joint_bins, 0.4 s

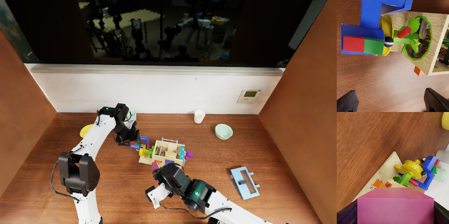R joints 53 57 44 -30 5 -86, 196 -10 197, 49 53 -69, 48 49 72, 57. L joints -11 113 109 -81 22 -11, 375 121 188, -1 -38 -92, 1 -92 38, 61. Camera -57 -32 886, 69 -3 -73, -1 -100 3

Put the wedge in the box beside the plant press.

122 140 144 118 129 152 127 137 151 155 129 119 157 185
